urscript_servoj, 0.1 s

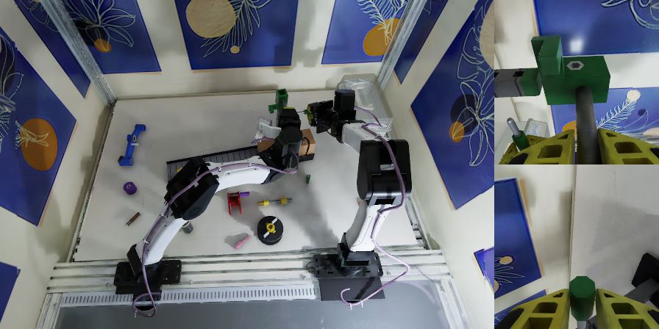R joints -1 104 67 4 -24 85, 507 -244 156, 76 39 -51, -53 -8 -85, 16. L joints -59 134 101 33 -54 -89, 437 -151 241, 100 -8 0, 0 0 100, 13. Camera -196 -23 941, 53 1 -85, -3 -100 -3
servoj([-0.0115, 1.8094, 1.1633, 0.0691, -0.4263, 1.4793]) # right
rq_move(212) # right
servoj([-1.0231, 2.3383, 1.7674, 0.5760, -0.9414, -1.5454]) # left
rq_move(219) # left

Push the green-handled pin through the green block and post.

servoj([-0.0146, 1.8108, 1.1652, 0.1024, -0.4360, 1.4736]) # right
rq_move(255) # right
rq_move(255) # left
